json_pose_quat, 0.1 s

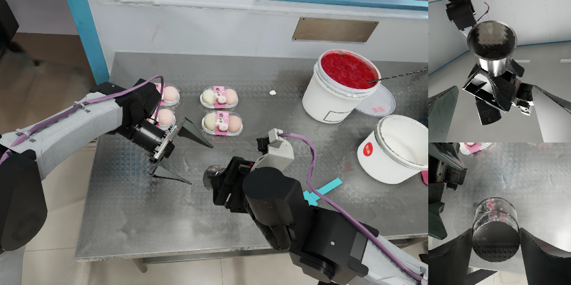R 249 -105 208, 85 24 -46, 4 -92 -40, 54. L 290 -43 217, -42 -84 -34, 80 -52 30, 87. Camera 15 -6 698, 56 -14 -82, -8 -99 11
{"right": {"position": [0.249, -0.105, 0.208], "rotation": [0.187, -0.851, 0.086, -0.483], "gripper": 0.054}, "left": {"position": [0.290, -0.043, 0.217], "rotation": [0.377, 0.757, 0.311, -0.433], "gripper": 0.087}}

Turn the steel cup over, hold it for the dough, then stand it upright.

{"right": {"position": [0.248, -0.106, 0.215], "rotation": [0.196, -0.844, 0.093, -0.490], "gripper": 0.040}, "left": {"position": [0.290, -0.044, 0.218], "rotation": [0.380, 0.758, 0.308, -0.431]}}
